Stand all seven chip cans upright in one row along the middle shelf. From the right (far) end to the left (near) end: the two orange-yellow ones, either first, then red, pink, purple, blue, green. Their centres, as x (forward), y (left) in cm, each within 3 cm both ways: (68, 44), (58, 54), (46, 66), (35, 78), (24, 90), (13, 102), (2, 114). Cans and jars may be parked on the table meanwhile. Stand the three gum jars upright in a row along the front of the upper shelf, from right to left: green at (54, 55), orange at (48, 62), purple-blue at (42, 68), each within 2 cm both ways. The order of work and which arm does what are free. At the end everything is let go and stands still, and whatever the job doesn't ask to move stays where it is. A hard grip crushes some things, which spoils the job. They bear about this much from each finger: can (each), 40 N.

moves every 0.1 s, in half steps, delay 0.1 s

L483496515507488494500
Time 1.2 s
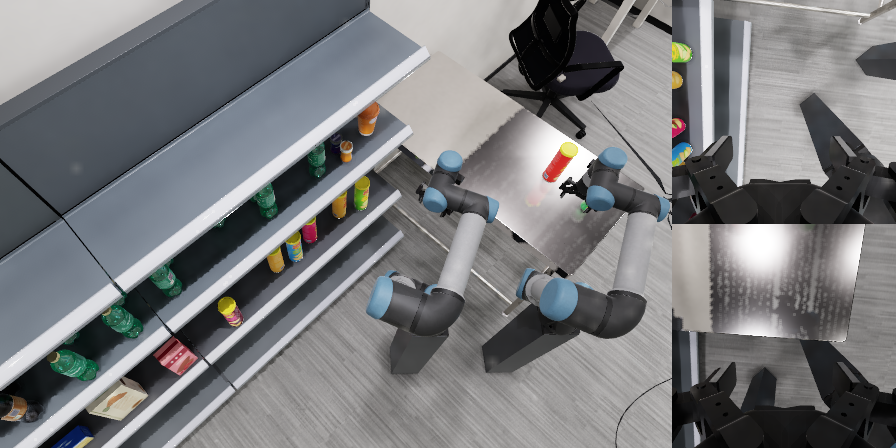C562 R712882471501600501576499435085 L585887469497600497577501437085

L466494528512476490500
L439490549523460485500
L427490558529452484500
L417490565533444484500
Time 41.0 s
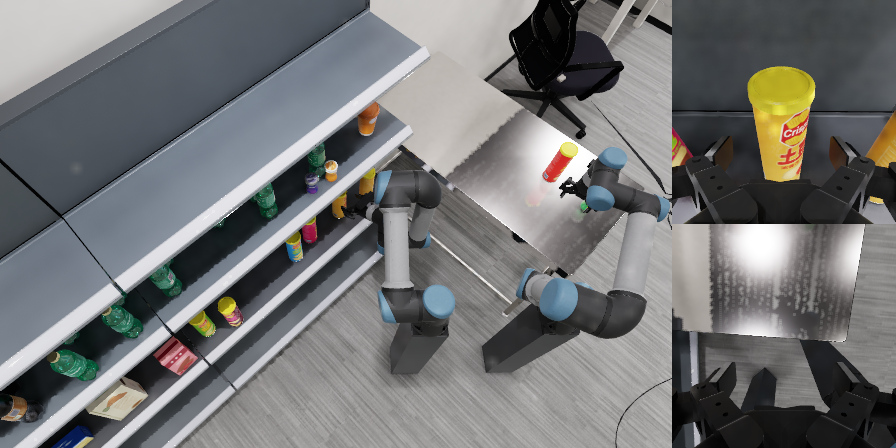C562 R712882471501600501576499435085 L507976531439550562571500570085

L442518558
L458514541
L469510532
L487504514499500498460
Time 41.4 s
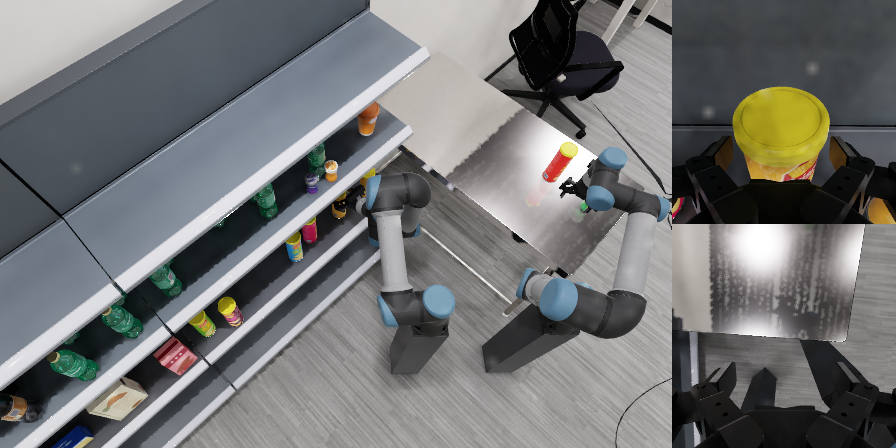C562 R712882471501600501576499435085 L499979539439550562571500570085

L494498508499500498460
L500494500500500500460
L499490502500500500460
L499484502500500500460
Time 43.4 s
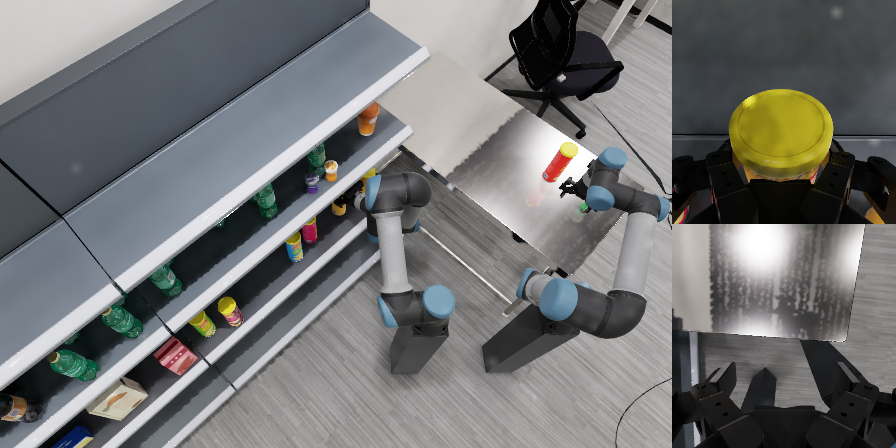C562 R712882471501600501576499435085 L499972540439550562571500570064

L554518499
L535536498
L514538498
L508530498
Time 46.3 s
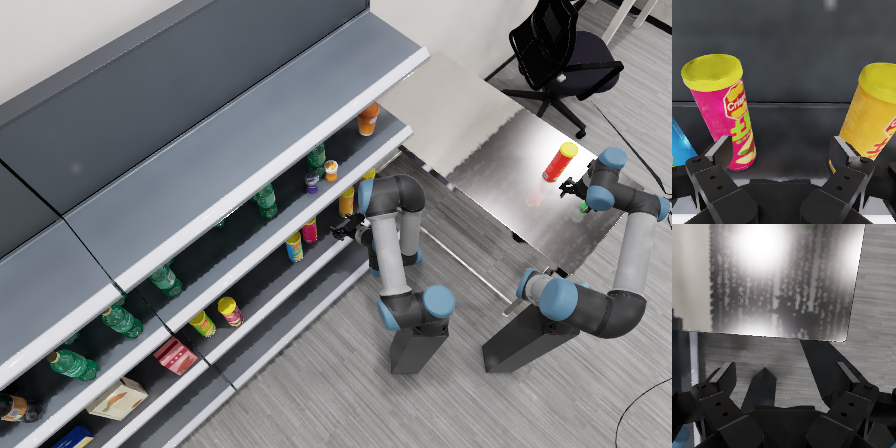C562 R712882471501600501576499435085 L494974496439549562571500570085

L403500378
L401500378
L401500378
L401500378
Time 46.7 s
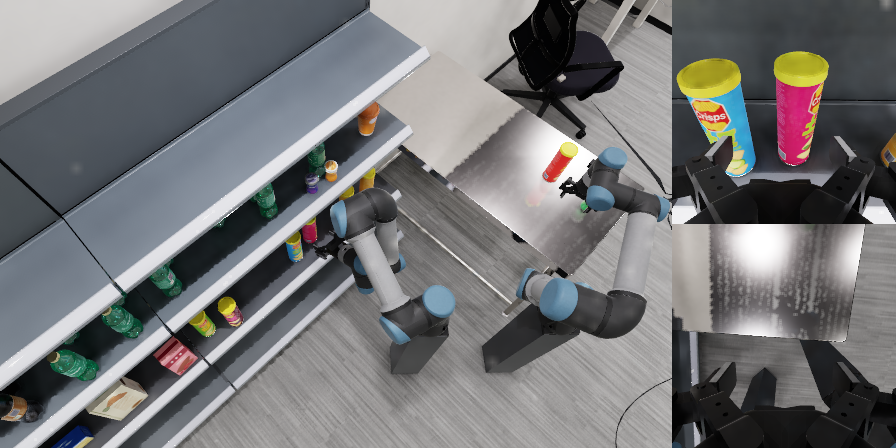C562 R712882471501600501576499435085 L474974471439550562571500570085

L403498380
L402496380
L400494381
L400492381
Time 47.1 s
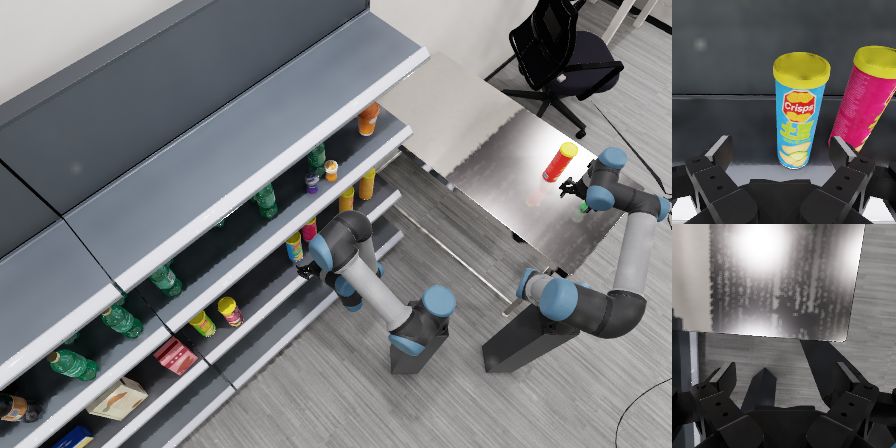C562 R712882471501600501576499435085 L459975452439550562571500570085

L400492381
L400492383
L400492381
L400490381
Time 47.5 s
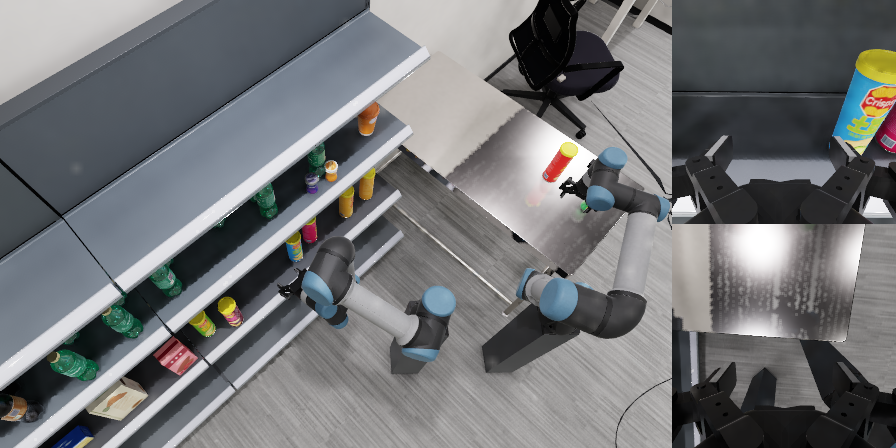C562 R712882471501600501576499435085 L441975431439550562571500570085

L400490381
L398490381
L400490381
L399492379
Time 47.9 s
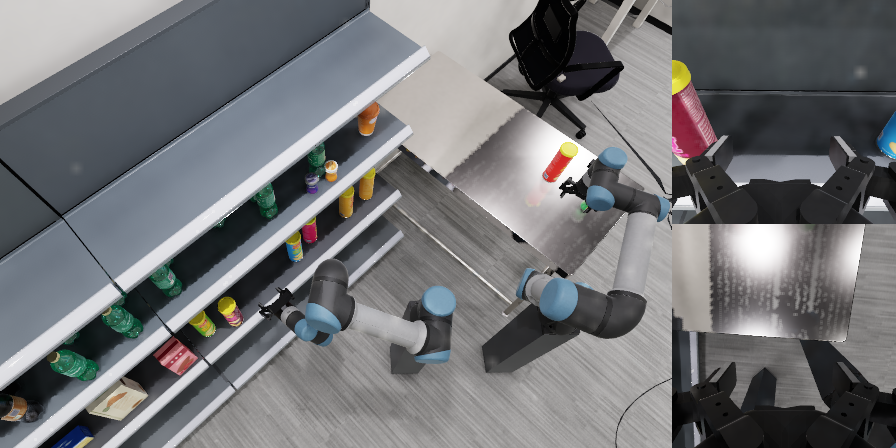C562 R712882471501600501576499435085 L422974409439550562571500570085

L402496380
L414498394
L426500409
L460500447
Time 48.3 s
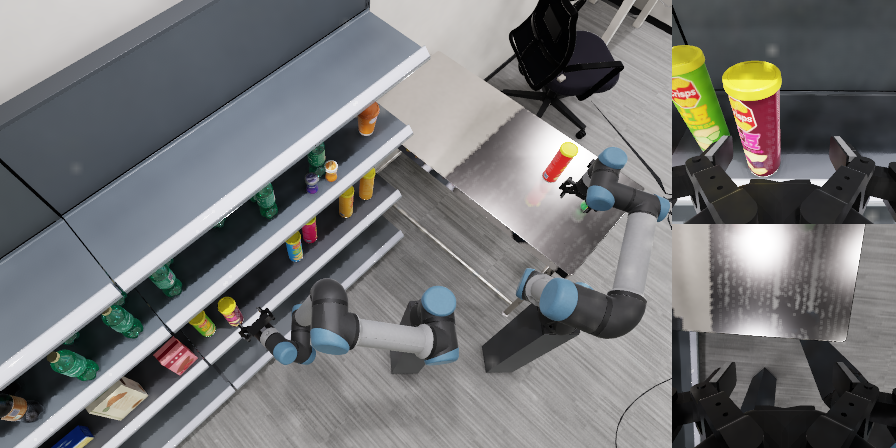C562 R712882471501600501576499435085 L406973389439550562571500570085

L483500478
hold
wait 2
L478506519
L457514539
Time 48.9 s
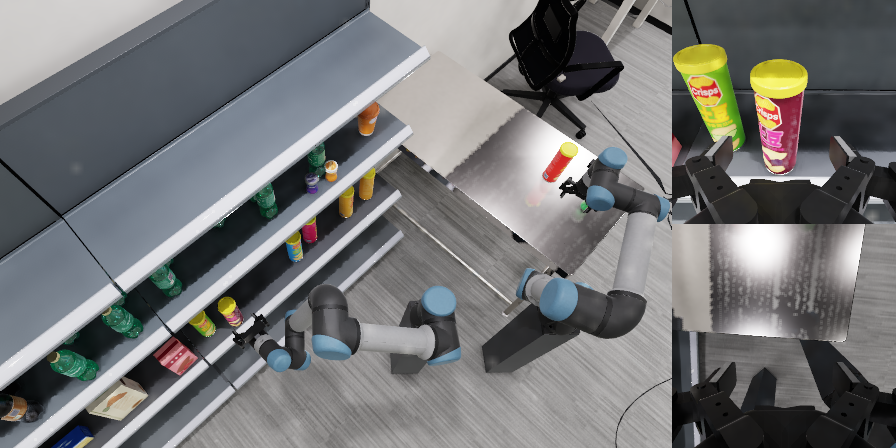C562 R712882471501600501576499435085 L403973387439550562571500570085

L438520559
L433524565
L435522562
L440522559
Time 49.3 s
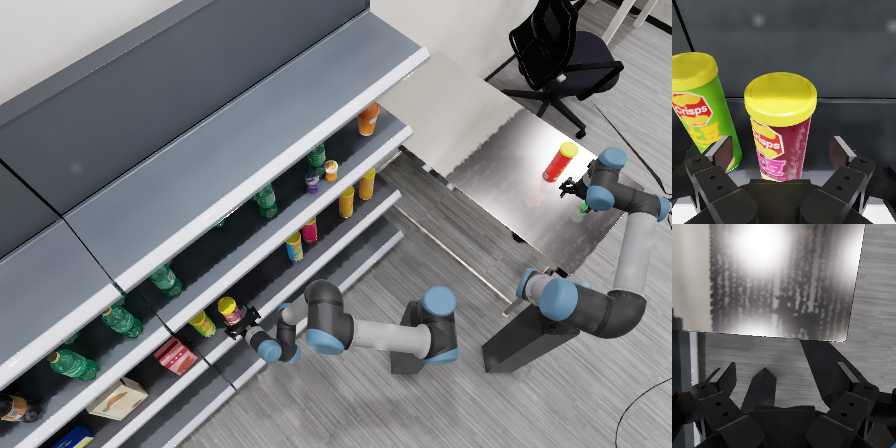C562 R712882471501600501576499435085 L390977399439550562571500570085

L456516544
L468514534
L486506516499500498460
L494502508499500498460
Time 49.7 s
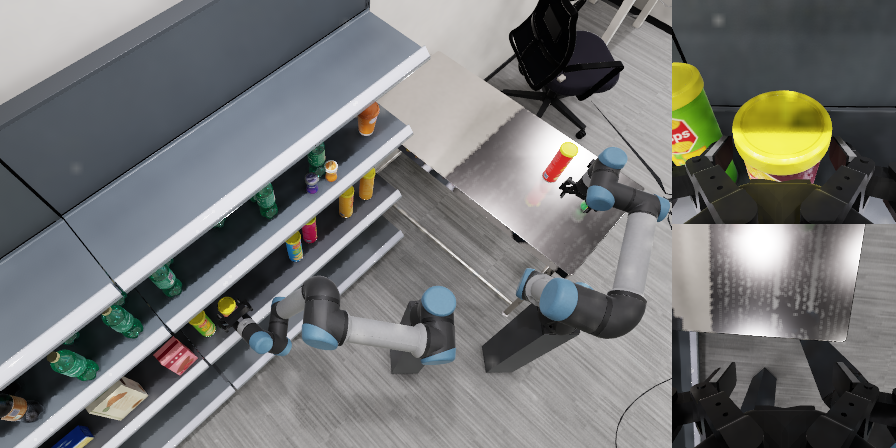C562 R712882471501600501576499435085 L385979404439550562571500570084

L501498502499500498460
L501494502500500500460
L501486502500500500460
L498478501500500500460
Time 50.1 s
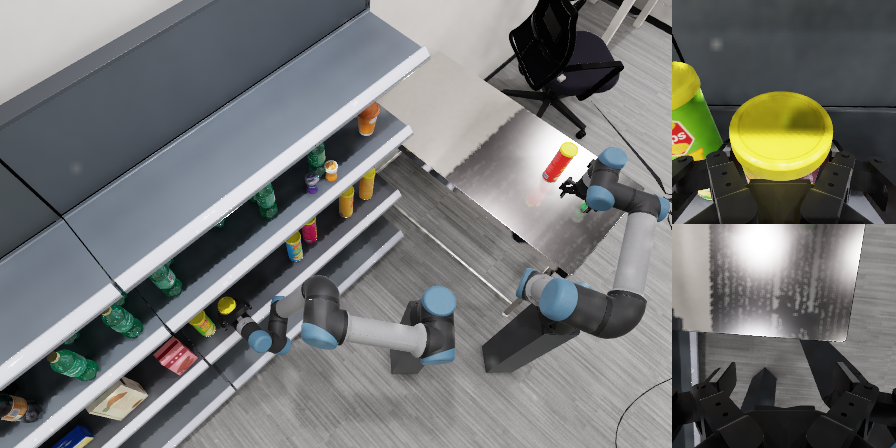C562 R712882471501600501576499435085 L385978404439550562571499570064

L498464501500500500460
L498454501
L499464502
L498478501
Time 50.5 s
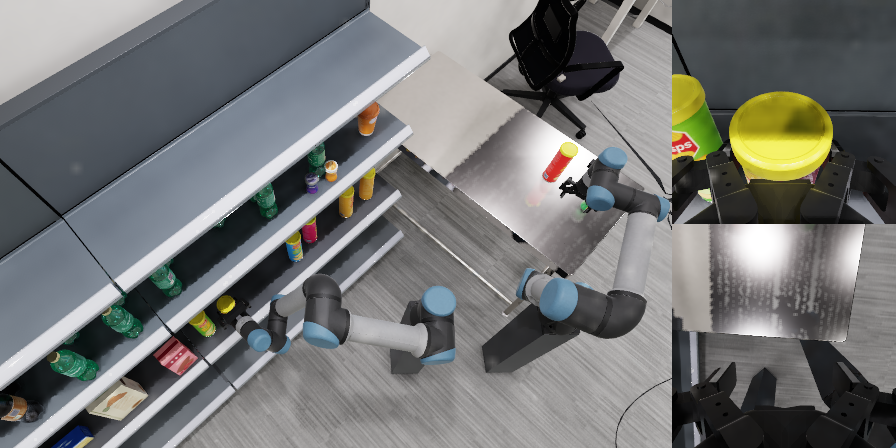C562 R712882471501600501576499435085 L385973404440551562571499570064

L498492501
L498492501
L498492501
L498492501
L498494501
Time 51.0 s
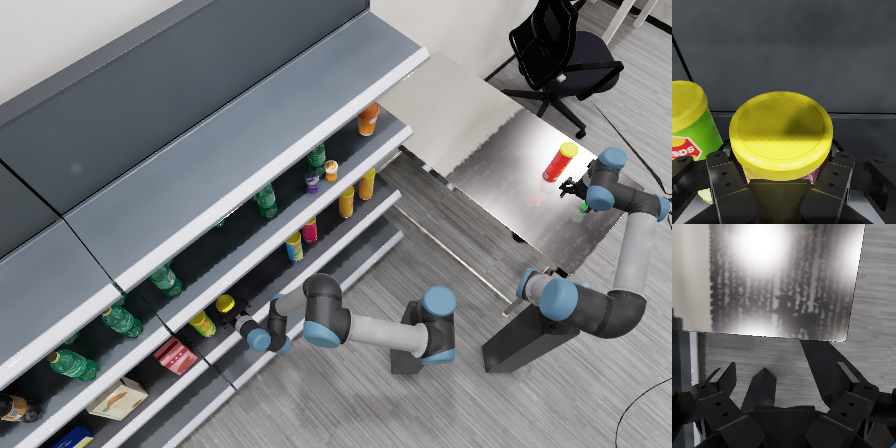C562 R712882471501600501576499435085 L385973405440550562571499570064

L500496500
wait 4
L519498530
L540498559
L564496594
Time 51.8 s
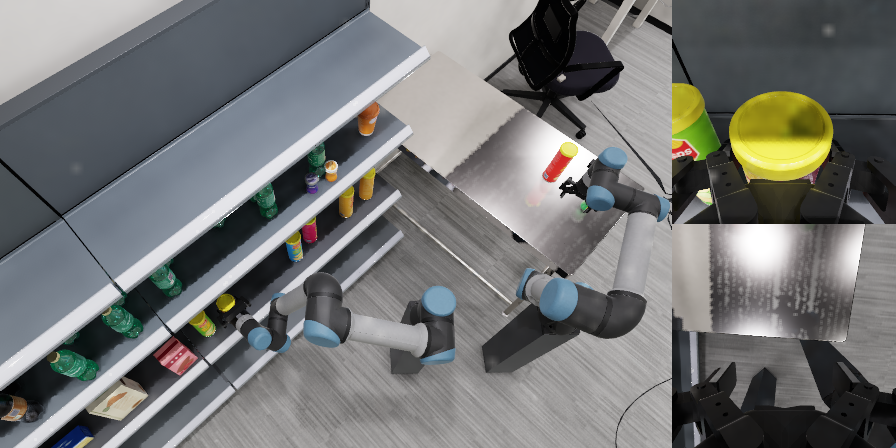C562 R712882471501600501576499435085 L388972409439550562571500570064

L571496604
L578498615
L578498613
L578498613
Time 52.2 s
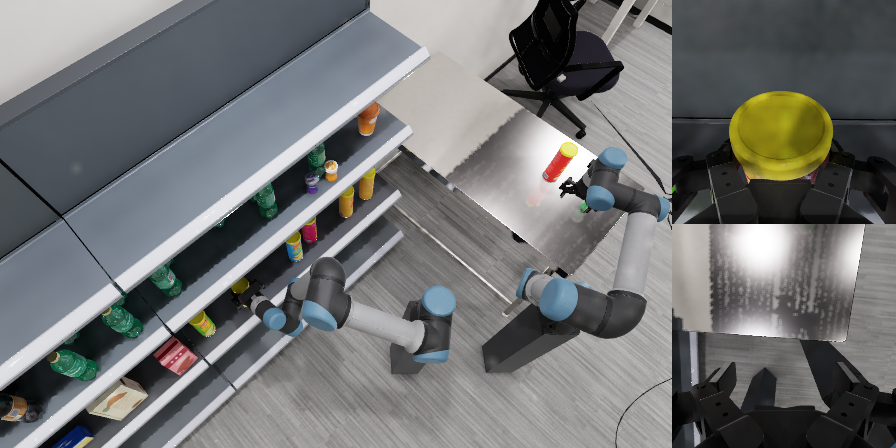C562 R712882471501600501576499435085 L402972429439550562571500570064

L578498613
L574500606
L570504601
L546522568
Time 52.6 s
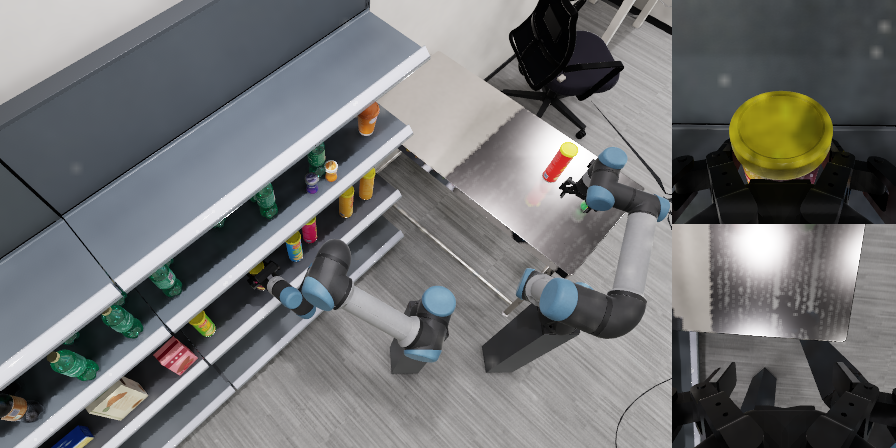C562 R712882471501600501576499435085 L415972448439550562571500570064

L528540540
L509542510
L505532505
L500520500
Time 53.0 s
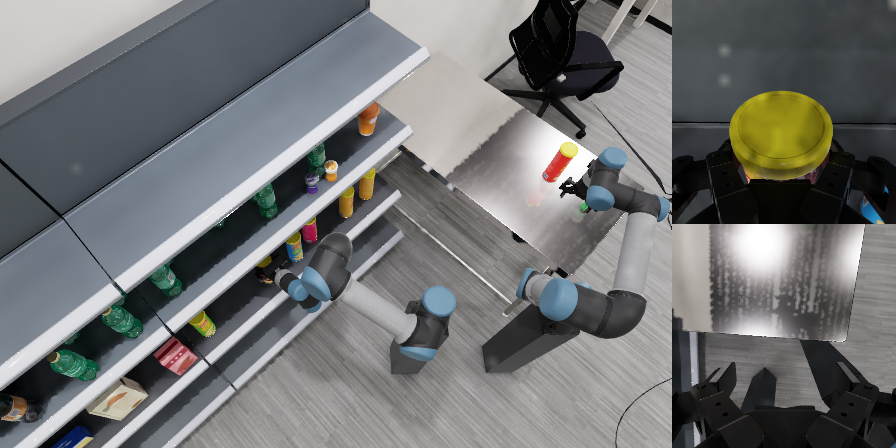C562 R712882471501600501576499435085 L418977453439550562571500570064

L502518499
L502514499
L502510499
L502510499
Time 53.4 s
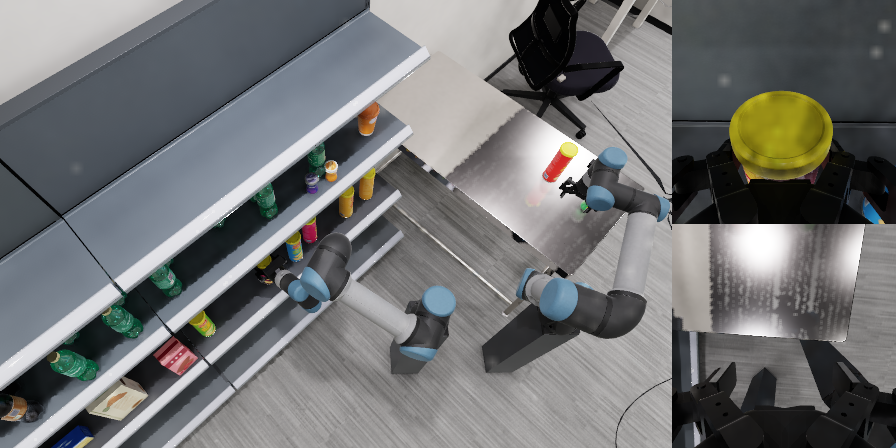C562 R712882471501600501576499435085 L418978453439550562571500570064

L502510499
L502508499
hold
hold
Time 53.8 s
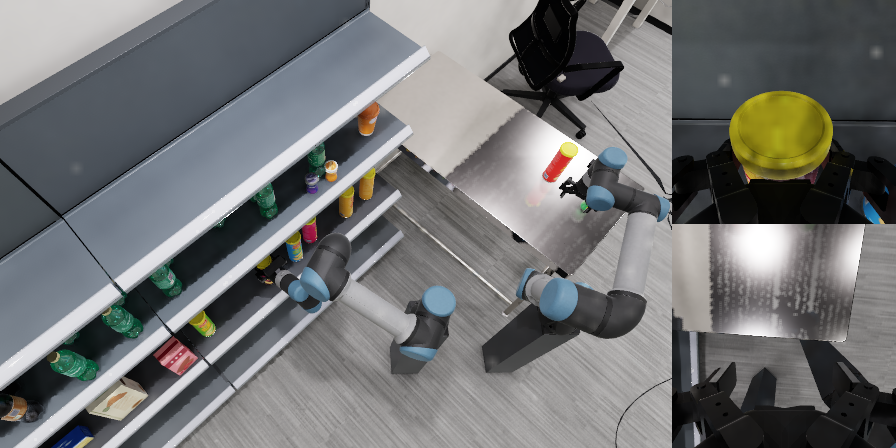C562 R712882471501600501576499435085 L419979453439550562571500570064

hold
hold
L500500500500500500521
L500500500500500500521
L500500500500500500521
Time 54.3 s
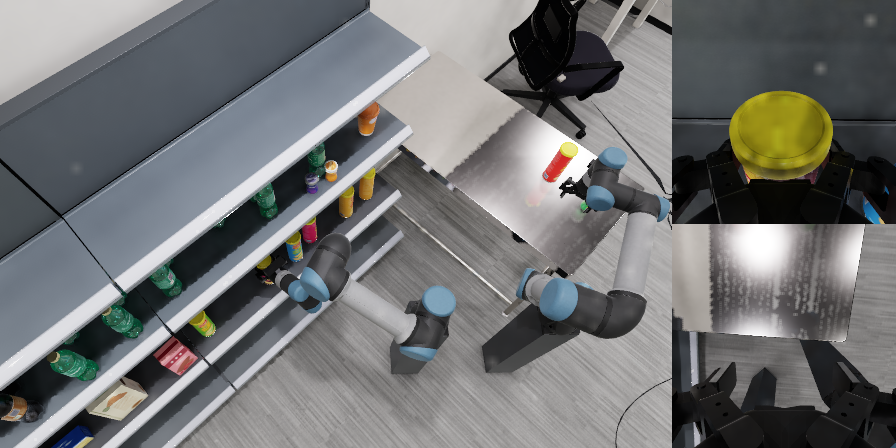C562 R712882471501600501576499435085 L419979453439550562571500570070

L500498500500500500515
L523492477
L546484451
L581476442
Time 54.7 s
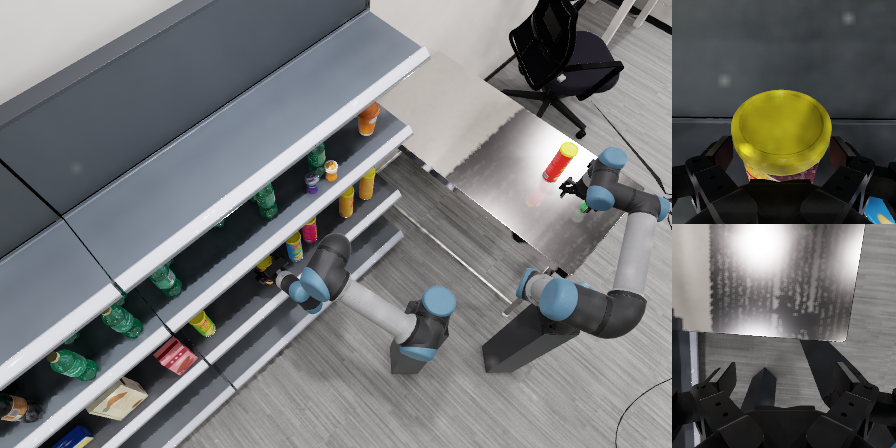C562 R712882471501600501576499435085 L422978450440551562571499570085

L597472447
L614478499
L620482543
L627488582
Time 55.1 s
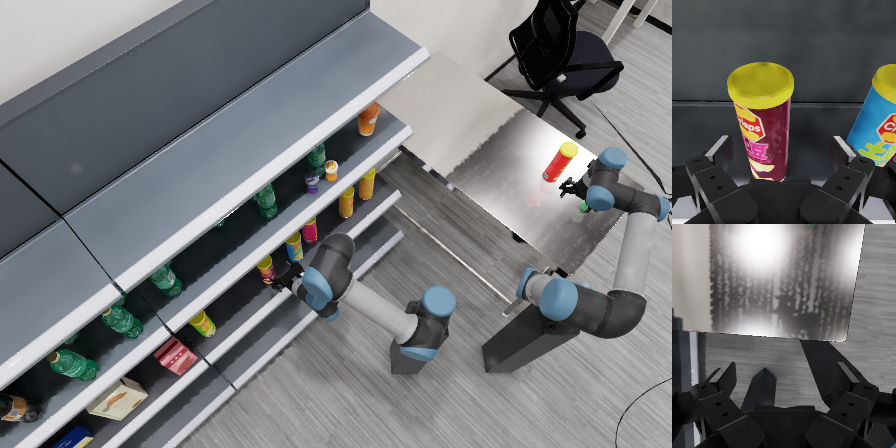C562 R712882471501600501576499435085 L442975448440551562571500570085

L626488585
L612490578
L598494568
L557498538
